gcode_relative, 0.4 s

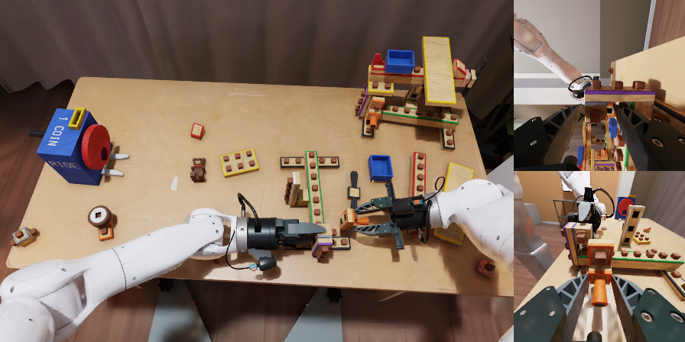R 392 -254 64, -4 88 -47, 100 7 6, 30. L 351 -166 96, 7 -100 1, 0 -1 -100, 49. Camera 105 -46 829, 47 3 -88, 7 -100 0

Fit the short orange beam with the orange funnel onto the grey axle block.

T1 G91 G1 X0.0 Y0.0 Z0.0 A0.0 B0.0 C0.0 S0.0
T2 G91 G1 X1.1 Y-2.7 Z0.2 A-0.2 B0.2 C0.0 S0.0
